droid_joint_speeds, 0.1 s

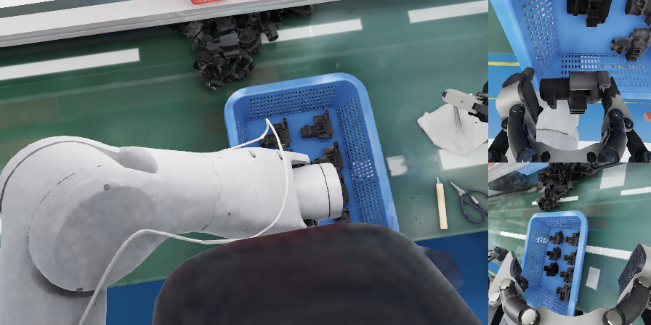R joints -88 -53 132 -118 -7 2 86, 391 -378 320, 69 49 -53, 19 -83 -52, 121. L joints -41 -106 38 -101 -126 42 -3, 223 -69 166, -9 1 -100, 3 -100 -2, 76. Camera 189 14 1007, 19 -3 -98, -14 -99 0

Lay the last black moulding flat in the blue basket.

[0.00, 0.00, 0.00, 0.00, 0.00, 0.00, 0.00, 0.00, 0.64, -0.36, 0.30, 0.52, 0.17, -0.16, -0.10, 0.71]
